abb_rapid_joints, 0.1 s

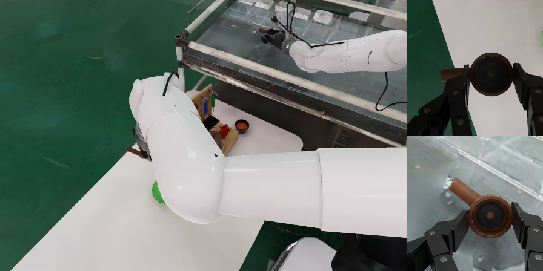R joints 64 -63 -57 51 -28 56 7, 638 -557 233, 70 -62 -36, -63 -77 12, 40. L joints -97 60 71 -57 114 67 -20, 599 241 196, 39 -8 -92, -91 11 -39, 40. Camera 135 486 928, 40 -46 -79, -75 -66 0
T_ROB_R: MoveAbsJ [64.1,-63.5,-57.2,50.7,-28.1,55.7,7.3], vmax, fine, tool0;
T_ROB_R: g_MoveTo 39.9;
T_ROB_L: MoveAbsJ [-97.1,60.2,71.1,-57.4,114.0,67.0,-19.8], vmax, fine, tool0;
T_ROB_L: g_MoveTo 39.7;

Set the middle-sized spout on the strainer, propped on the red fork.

T_ROB_R: g_MoveTo 35.9;
T_ROB_L: MoveAbsJ [-98.8,59.5,68.5,-57.5,109.7,68.9,-20.6], vmax, fine, tool0;
T_ROB_L: g_MoveTo 35.7;
